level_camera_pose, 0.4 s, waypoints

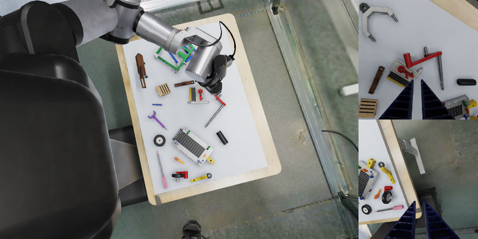R 47 843 -238, 19 96 20, -5 22 -98, 17. L 124 890 276, 22 97 0, 64 -15 -75, 16. Camera 995, 0 99 17, 100 0 0
R512711190519596520495522402017 L531723319522597500564485425016

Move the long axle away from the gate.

R512711190519596520495522403016 L534723319528596492515488402015
